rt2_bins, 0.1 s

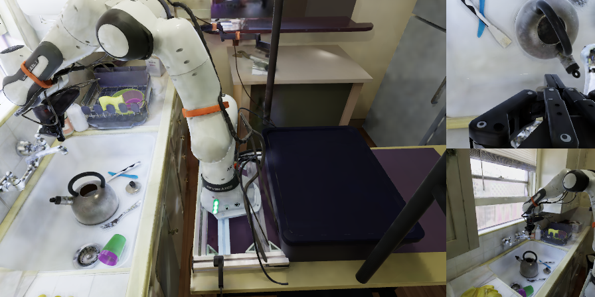R 600 -171 208, -1 -1 -100, 6 100 -1, 0. Camera -13 617 852, -1 -75 -67, -100 1 0

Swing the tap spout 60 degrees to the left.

0 126 136 126 128 128 121 255
